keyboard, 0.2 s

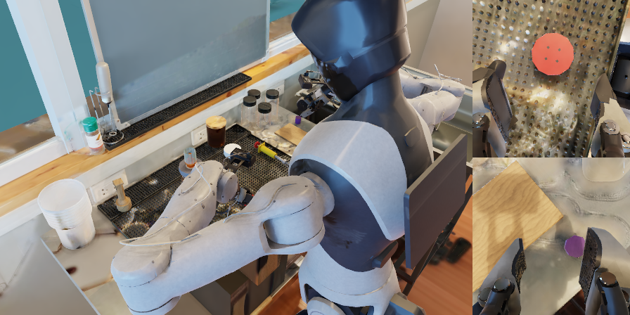R 253 835 1269, -72 69 -5, -7 1 100, 46. L 23 843 821, 32 77 56, 87 0 -50, 66. Camera 903, 0 64 77, 100 0 0

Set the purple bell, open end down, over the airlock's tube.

R> d15 f6 w14 i1 e2 l1 x1 L> x1
